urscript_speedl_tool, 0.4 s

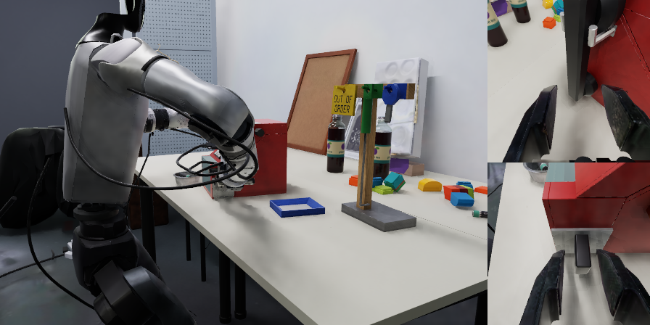R -44 221 860, -24 50 83, 96 2 27, 31. L -19 157 1098, 81 35 -46, -49 -2 -87, 41. Camera 259, 0 19 98, 100 1 0

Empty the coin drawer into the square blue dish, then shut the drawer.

speedl(in_tool([0.000, 0.000, 0.000, 0.00, 0.00, 0.00]), a=5) # right
rq_move(163) # right
speedl(in_tool([-0.001, -0.001, -0.009, 0.00, 0.00, 0.00]), a=5) # left
rq_move(126) # left
